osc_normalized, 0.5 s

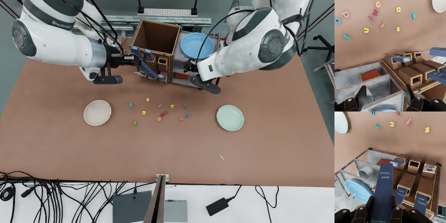R 450 -117 452, -45 48 -76, -23 -88 -42, 33. L 466 139 404, -37 -36 -86, -18 -88 44, 68. Camera 837 26 930, -32 0 -95, -2 100 1

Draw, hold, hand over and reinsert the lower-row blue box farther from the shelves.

[0.067, -0.143, 0.101, 0.533, -0.177, -0.051, 0.25, 0.139, -0.300, 0.069, -0.541, 0.020, 0.142, -0.53]
